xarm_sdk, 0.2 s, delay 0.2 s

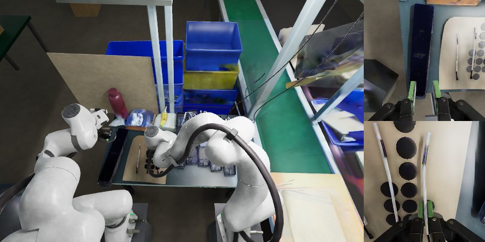R 342 126 23, 1 0 -100, -2 -100 -1, 4. L 356 399 251, 17 0 -98, -3 -100 0, 26. Camera -140 -10 1197, 54 -1 -84, 0 -100 1
right.set_servo_cartesian([342.4, 126.5, 23.2, -179.7, -0.7, -1.0])
right.set_gripper_position(40)
left.set_servo_cartesian([356.4, 399.4, 250.7, -179.9, -10.0, -1.9])
left.set_gripper_position(262)

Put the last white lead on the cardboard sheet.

right.set_servo_cartesian([348.5, 132.3, 6.7, -180.1, -0.1, -2.0])
right.set_gripper_position(260)
left.set_gripper_position(263)
